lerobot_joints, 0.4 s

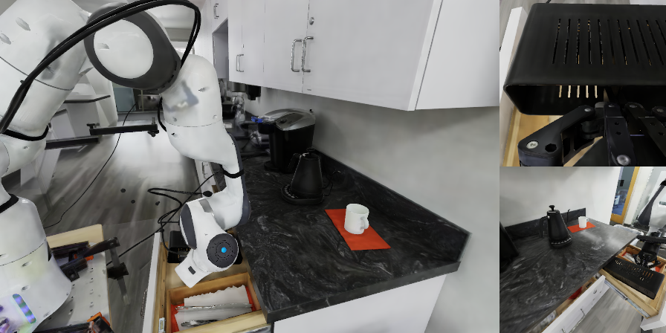R joints -26 44 14 -135 74 139 24, 382 73 145, 5 75 -66, 93 -28 -25, 3. Camera 188 -570 724, 50 79 -36, 85 -53 1
{"j1.pos": -26.0, "j2.pos": 44.1, "j3.pos": 13.5, "j4.pos": -134.8, "j5.pos": 73.9, "j6.pos": 139.3, "j7.pos": 24.1, "grip.pos": 4}

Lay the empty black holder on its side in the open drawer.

{"j1.pos": -25.8, "j2.pos": 52.4, "j3.pos": 17.3, "j4.pos": -131.8, "j5.pos": 97.4, "j6.pos": 150.4, "j7.pos": -7.8, "grip.pos": 0}
